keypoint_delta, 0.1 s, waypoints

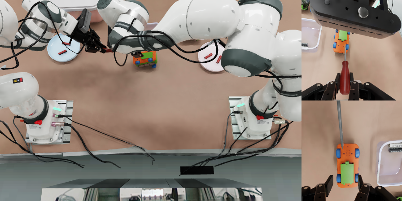R -59 891 524, 30 95 2, -2 -1 100, 54. L -241 865 518, 65 74 -16, 4 -25 -97, 24. Camera 1030, -1 96 28, 100 1 0

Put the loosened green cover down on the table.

R506542501499501496498501505 L500500499499506525501494479
